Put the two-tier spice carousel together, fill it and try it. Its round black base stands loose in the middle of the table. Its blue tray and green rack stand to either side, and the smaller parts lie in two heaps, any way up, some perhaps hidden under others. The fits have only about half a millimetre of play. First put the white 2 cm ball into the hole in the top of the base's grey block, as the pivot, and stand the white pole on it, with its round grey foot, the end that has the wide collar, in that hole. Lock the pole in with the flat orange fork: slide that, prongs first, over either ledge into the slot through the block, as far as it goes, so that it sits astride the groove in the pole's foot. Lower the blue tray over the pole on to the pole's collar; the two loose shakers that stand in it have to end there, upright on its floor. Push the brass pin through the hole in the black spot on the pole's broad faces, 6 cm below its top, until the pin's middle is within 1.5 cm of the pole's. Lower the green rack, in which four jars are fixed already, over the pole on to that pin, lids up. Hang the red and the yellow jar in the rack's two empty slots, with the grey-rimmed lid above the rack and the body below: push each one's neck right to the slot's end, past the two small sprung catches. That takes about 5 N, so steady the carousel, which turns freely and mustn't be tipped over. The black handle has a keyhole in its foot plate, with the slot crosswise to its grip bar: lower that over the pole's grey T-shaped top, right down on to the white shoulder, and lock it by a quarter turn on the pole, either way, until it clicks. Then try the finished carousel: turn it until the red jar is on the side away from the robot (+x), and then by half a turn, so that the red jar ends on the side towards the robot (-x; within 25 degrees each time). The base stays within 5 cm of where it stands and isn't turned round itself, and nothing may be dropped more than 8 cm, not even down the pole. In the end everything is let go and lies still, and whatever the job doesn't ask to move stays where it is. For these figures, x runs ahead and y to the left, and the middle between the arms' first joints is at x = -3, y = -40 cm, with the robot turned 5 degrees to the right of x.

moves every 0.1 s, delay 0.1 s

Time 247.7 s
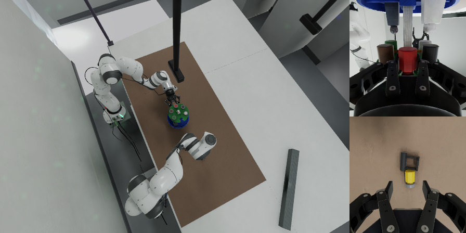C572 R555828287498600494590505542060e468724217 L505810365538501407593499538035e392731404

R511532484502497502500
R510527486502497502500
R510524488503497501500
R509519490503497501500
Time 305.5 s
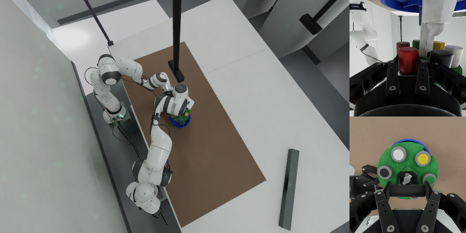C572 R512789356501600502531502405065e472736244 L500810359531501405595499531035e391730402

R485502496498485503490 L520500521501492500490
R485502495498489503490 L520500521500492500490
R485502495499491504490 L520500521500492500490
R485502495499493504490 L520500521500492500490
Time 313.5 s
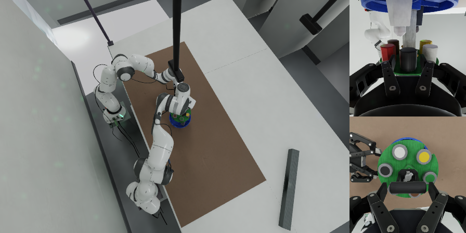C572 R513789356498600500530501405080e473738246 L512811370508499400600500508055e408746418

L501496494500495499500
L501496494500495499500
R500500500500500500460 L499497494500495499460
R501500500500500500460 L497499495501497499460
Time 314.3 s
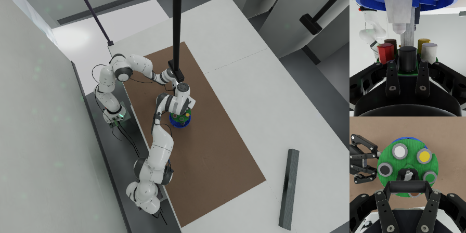C572 R513789356498600500530501405065e473738246 L512810368514500401599499514037e405743416

hold
hold
hold
hold
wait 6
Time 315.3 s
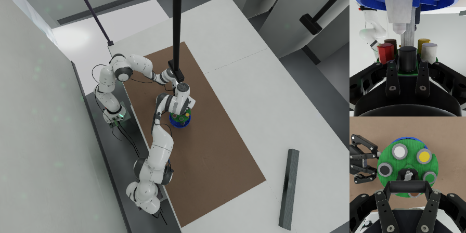C572 R512789356498600500530501405065e473738246 L512810368513499401599500513037e405743416

R502500500
R502500500
R502500500
R502500500
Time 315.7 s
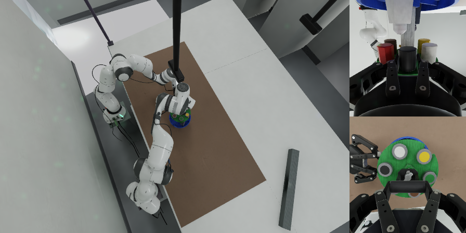C572 R512789356498600500530501405065e473738246 L512810368513498401599500513037e406744416

R502500500
R502500500
hold
hold
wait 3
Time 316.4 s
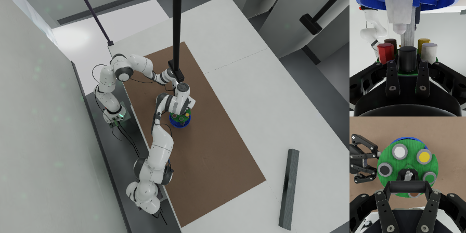C572 R513789356498600500530501405065e473738246 L512810368512498401599499512037e406744417

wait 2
R501500500500496500490
R501501500500493500490
R501501500500488500490
R501501500500484500490
R501501501500480500490
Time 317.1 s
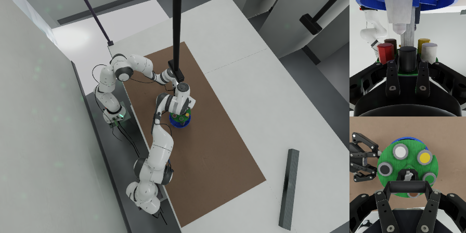C572 R513789356498600500535501406065e473738246 L512810368512499401599499512037e406744417

R501501501500478500490
R501501501500477500490
R500501501500477500490
R500501501500477500490
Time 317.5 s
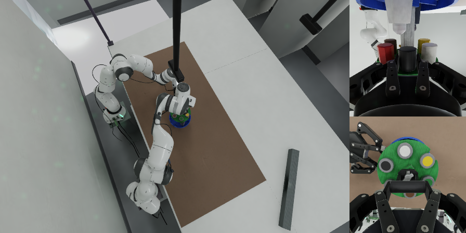C572 R513789356497600500554501416065e474738246 L512810368512499401599499512037e406744417

R500501501500477500490
R500501501500477499490
R500502501500477499490
R499502502500476499490
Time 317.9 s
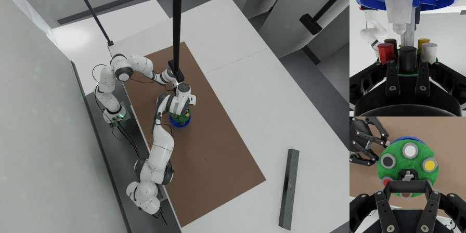C572 R513789356496600500568502426065e474738246 L512810368512499401599499512037e406744417

R499502502500476499490
R499502502500476498490
R499502502500476498490
R499502502500476498490
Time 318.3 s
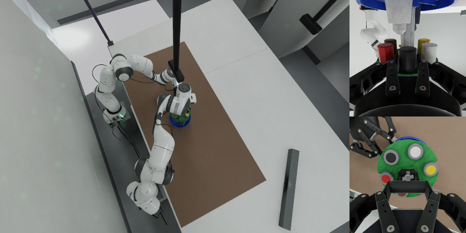C572 R513789356496600499583503444065e475738246 L512810368512499401599499512037e406744417

R499502502500476498490
R499502502500480498490
R499502502500484498490
R499502502500489498490
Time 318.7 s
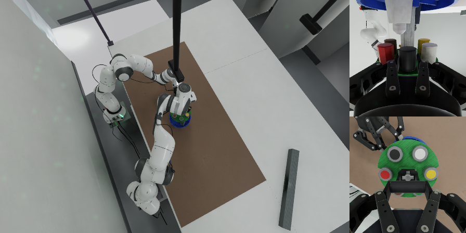C572 R513789356495600499591504459065e475738245 L512810368512499401599500512037e406744417

R498502502500492497490
R498502502500494497490
R498502502500495497490
R498502502500495498490
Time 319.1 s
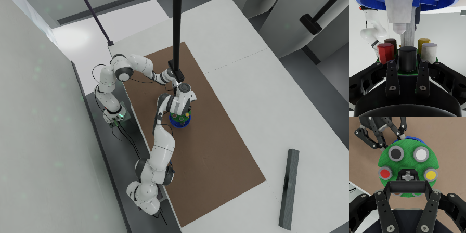C572 R513789356496600499593503462065e475738245 L512810368512499401599500512037e406744417

R499502502500496498490
R499502501
R499502501
R499502500
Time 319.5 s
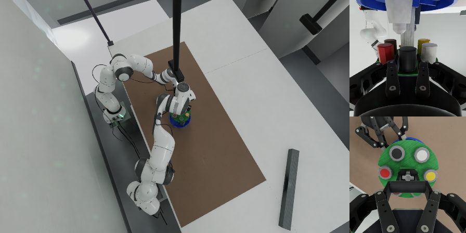C572 R513789357498600499594502466065e475738246 L512810368513499401599500513037e406744417

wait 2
L500499498
L500499498
L500499498
L500499498
L500499498
R499501499 L500499498500500500514
R499501499 L500499498500500500514
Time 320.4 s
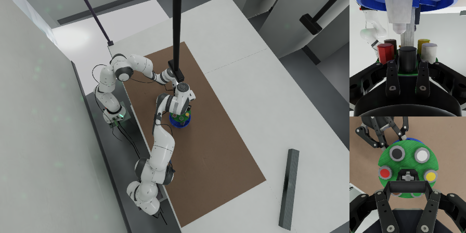C572 R513789357498600499594502466065e475738245 L512810369513499401599500513037e406744417

R499501499 L500499498500500500514
R499501499 L500499498500500500510
R499501499 L501497500
R499501499 L501497502
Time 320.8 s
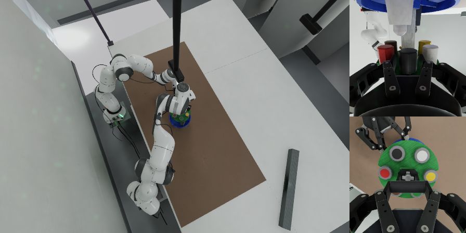C572 R513789357498600499594502466065e475738245 L512811367512500401599500512050e406744416

R499501499 L501497503
R499501499 L501497503
R499501499 L501497503
R499501499 L501497503
R499501499 L501497502
R499501499 L500497504
R499501499 L500498506
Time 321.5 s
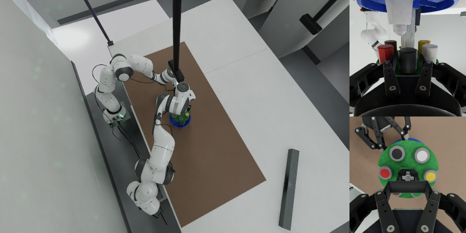C572 R513789357498600499594502466065e475738245 L512811368512500401599500512051e406744417

R499501499 L499498514
R499501498 L497498522
R499501498 L496498532
R499501498 L494499539
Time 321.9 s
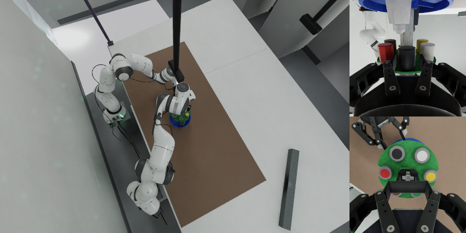C572 R513789357498600499594502466065e475738245 L512810373514499401599500514051e405744418

R499501498 L495500531
R500501499499502500490 L495500529
R500500499500504500490 L497500524499503499500
R500500500500505500490 L497500522499503499500
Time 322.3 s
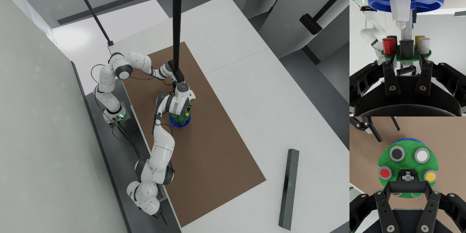C572 R513789357498600499594502466065e475738245 L510808383516500401599500516051e403744420

R500500500500505500490 L498502517499503500500
R500500500500509500490 L498501515499504500500
R500500500500513500490 L499500513499504500500
R500500500500514500490 L499500512498504500500
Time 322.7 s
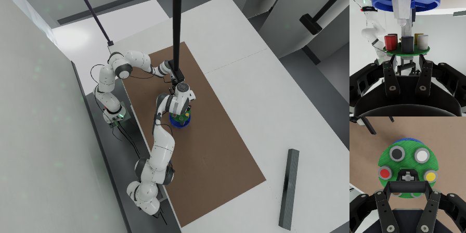C572 R513789357498600499592502462065e475738245 L510807387516500401599499516051e403744421

R499500500500514500490 L500500511498503500500
R499500500500511500490 L499502509498503500500
R499500500500518500490 L499501507499503500500
R499500500500525500490 L499499506499504500500
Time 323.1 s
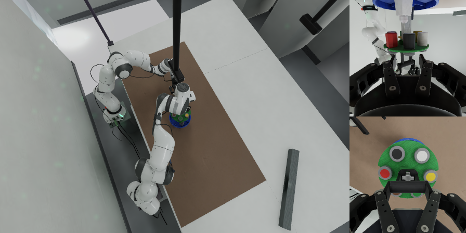C572 R513789357498600499589502454065e475738245 L510805389516500401599499516051e402744421

R499500500500525500490 L499499505499504500500
R499500500500532500490 L499500504499504499500
R498500500499540501490 L499503504499503499500
R498500500500549501490 L499505503499503500500
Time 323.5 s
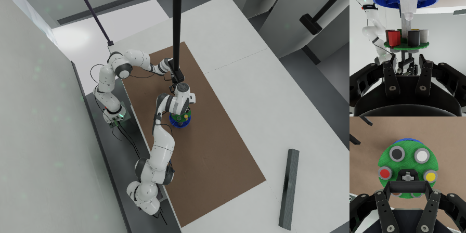C572 R514789357498600500574501432065e475738246 L510804390515500401599499515051e402744422

R498500500500554501490 L498505503499503500500
R498500499500558502490 L498505503499503500500
R497500499500560502490 L499505503
R497500499500560502490 L501504502
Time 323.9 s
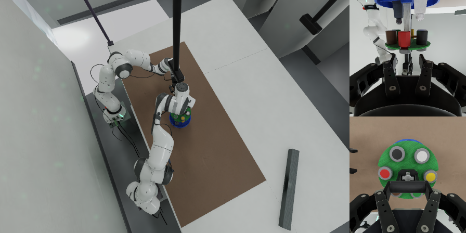C572 R513789357500600501529501404065e474738246 L509804390514500401599499514051e403745422

R497500500500559502490 L502503501
R497500500500556503490
R497500500501554503490
R497500501501550503490 L500499498
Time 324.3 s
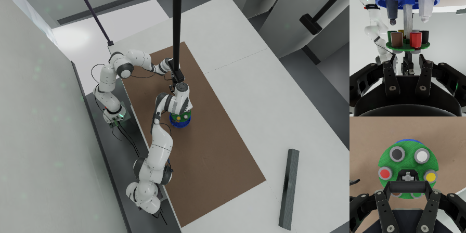C572 R513789356501600501465502406065e472738246 L510805391513498401599500513051e404746423

R497500501501546502490 L500499497
R496500502501539502490 L499499498
R495500503501533502490
R495500503501525502490
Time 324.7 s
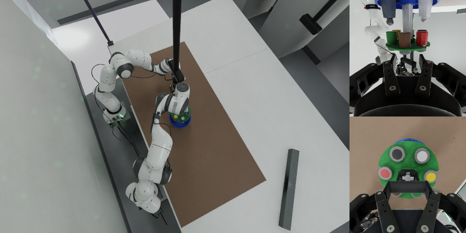C572 R513789357502600501431502428065e472738246 L510805390512498401599499512051e404747423

R495500503501519502490
R495500503501512502490
R495500503501508503490
R495500503501506503490
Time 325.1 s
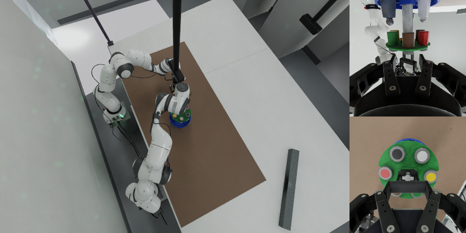C572 R513789357502600501423502437065e472738247 L510805391512499401599499512051e404747423

R495500503501505503490
R495500503501504502490
R495500503501504502490
R495500503501504502490
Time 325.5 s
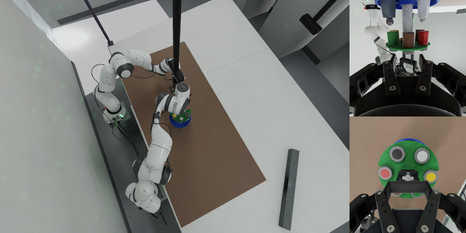C572 R513789357502600501422502437065e472738247 L510805391512499401599499512051e404746423

R495500503501504502490
R495500502500503502490
R495500502
R496500502
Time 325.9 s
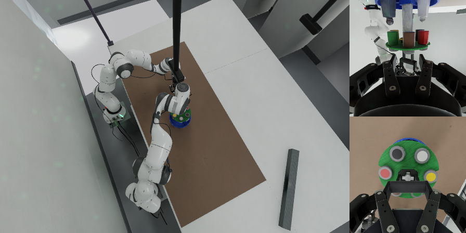C572 R513789357501600502421502438065e471738247 L510805391512499401599499512051e404746423

R496500502
R496500502
R495500502
R495500502
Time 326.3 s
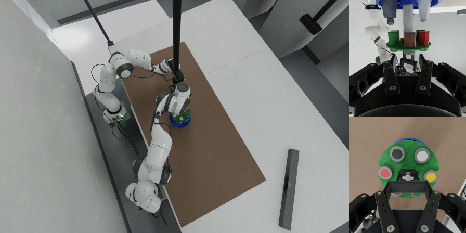C572 R513789357501600502421502438065e471738247 L509805390512499401599500512051e404746423

R495500502
R496500502
R496500502
R496500502
R498500501500498501490
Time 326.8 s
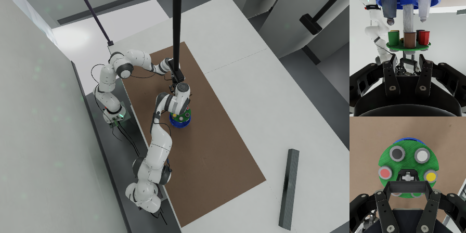C572 R512789357501600502421502439065e471738247 L509805390512499401599500512051e404746423

R500500500500494500490
R500500500500489500490
R500500500499484500490
R500500500499477500490
R500500500499472500490
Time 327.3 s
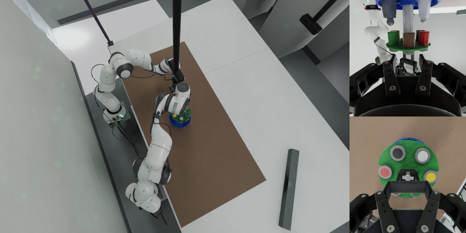C572 R512789357501600502427502432065e471738247 L509805391513499401599500513051e404746423

R500500500499466499490
R500500500499462499490
R501500499499457499490
R502500499499453499490
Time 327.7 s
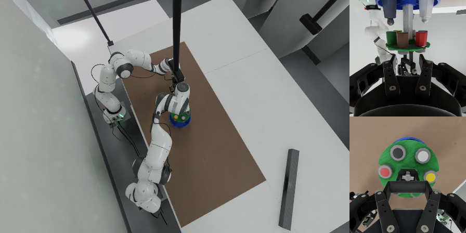C572 R512789357500600502458502409065e471738247 L509805391513499401599500513051e404746423

R503500499499448499490
R503500499499445499490
R503500499499442498490
R503500499499440498490
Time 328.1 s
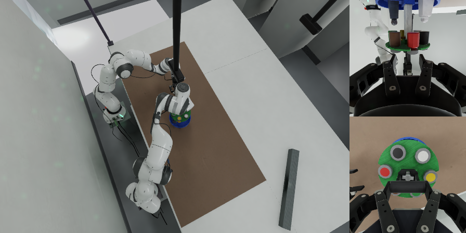C572 R512789357498600502511502401065e472737246 L509805391513499401599500513051e404746423

R503500499498439498490
R503500500498438498490
R503500500499438498490
R503500500499438499490
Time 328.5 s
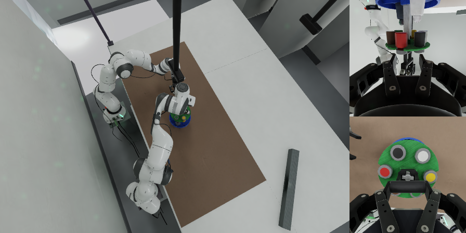C572 R513789357498600500567501426065e473737246 L509805391513499401599500513051e404746423

R504500500499440499490
R504500500499441499490
R504500500499444498490
R504500501499446498490
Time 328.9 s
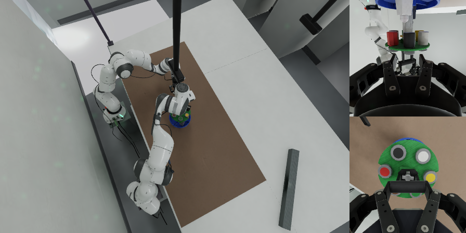C572 R513789357498600499598501478065e474737245 L509805391513499401599500513051e404746423

R504500501499450498490
R504500501499453498490
R504500501499459499490
R504500501499463499490
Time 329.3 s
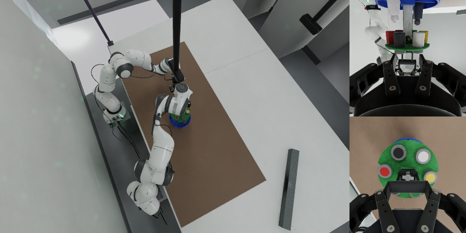C572 R513789357500600498598501521065e474737244 L509805391513499401599500513051e404746423

R504500501499469499490
R504500502499473499490
R504500502499480499490
R504500502499485499490
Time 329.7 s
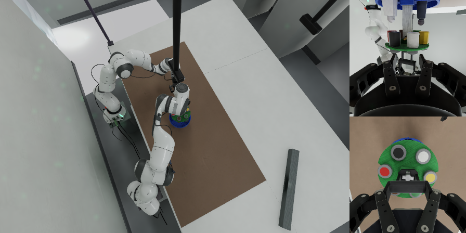C572 R513789357500600498586501551065e475737244 L509805391513499401599500513051e404746423

R504500502500491499490
R504500502500494499490
R504500502500496499490
R504500501499497499490
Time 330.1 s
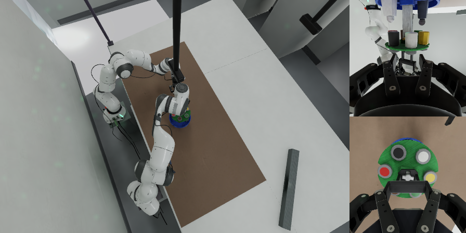C572 R513789358500600498583501556065e475737244 L509805391513499401599500513051e404746423

R504500501499497499490
R504500501
R504500501
R504500501
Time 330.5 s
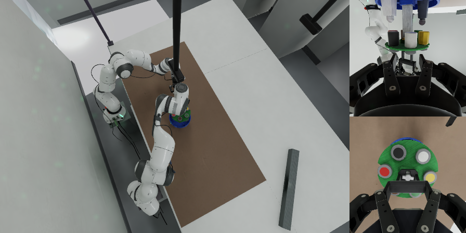C572 R513789358501600498582500558065e475737244 L509805391513499401599499513051e404746423

R504500501
R503500501
R503500501500500500523
R503500501500500500523
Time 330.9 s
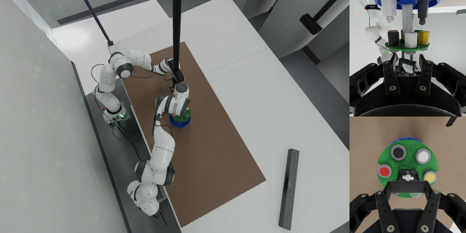C572 R513789358501600498581500558065e476737244 L509805391513499401599499513051e404746423

R503500501500500500523
R503500501500500500518
R501496501500500500505
R500493501
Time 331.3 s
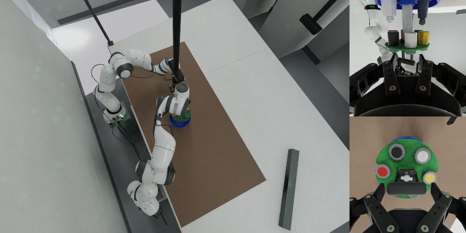C572 R514791358501600497581501558088e476738245 L509805391513499401599499513051e404746423

R499493500
R498495499
R497498498
R498500498
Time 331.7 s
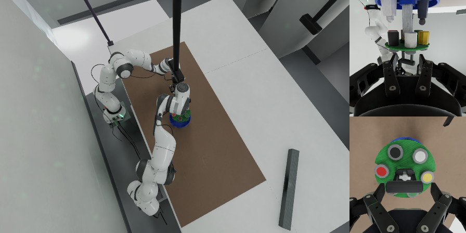C572 R514789358501600498581500558088e476738245 L509805391513499401599499513051e404746423

R498501498
hold
R499496499
R499492500
